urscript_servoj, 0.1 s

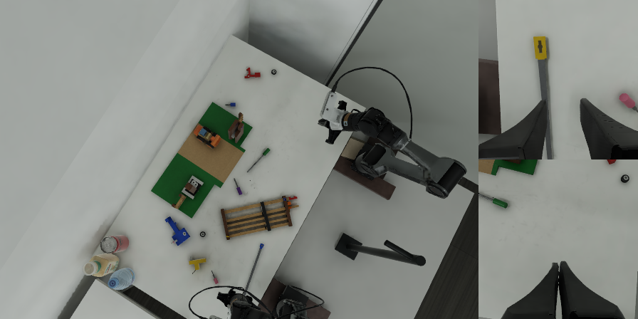R joints -10 52 -38 11 52 -26, 216 -304 169, 49 3 -87, 16 -99 5, 0. L joints 18 72 -31 -4 50 -79, 169 346 55, 5 0 -100, 99 15 5, 31. Camera 291 131 1440, 8 -14 -99, -86 -50 0
servoj([-0.1772, 0.9117, -0.6663, 0.1974, 0.9013, -0.4564]) # right
rq_move(255) # right
servoj([0.3099, 1.2644, -0.5324, -0.0618, 0.8717, -1.3851]) # left
rq_move(165) # left

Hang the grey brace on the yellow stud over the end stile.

servoj([-0.1703, 0.9657, -0.6662, 0.2351, 0.8765, -0.4446]) # right
servoj([0.3101, 1.2582, -0.5187, -0.0438, 0.9073, -1.3859]) # left
rq_move(163) # left
